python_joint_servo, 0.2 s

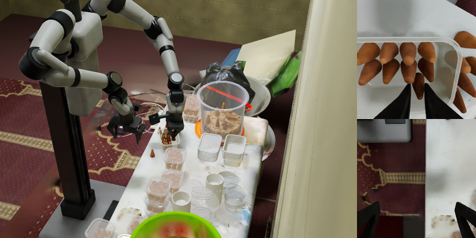R joints -70 77 -93 -135 4 47 -48, 267 -215 167, -4 -1 -100, 100 -1 -4, 89. L joints -48 24 -75 -86 -36 -8 -73, 378 17 36, -12 5 -99, -42 90 9, 16. Camera 846 -1446 1274, -23 76 -60, 96 29 0
right.servo_j([-1.228, 1.340, -1.624, -2.350, 0.067, 0.824, -0.839])
right.gripper.move(0.089)
left.servo_j([-0.839, 0.420, -1.312, -1.502, -0.636, -0.133, -1.276])
left.gripper.move(0.016)

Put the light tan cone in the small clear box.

left.servo_j([-0.884, 0.458, -1.309, -1.582, -0.586, -0.111, -1.310])
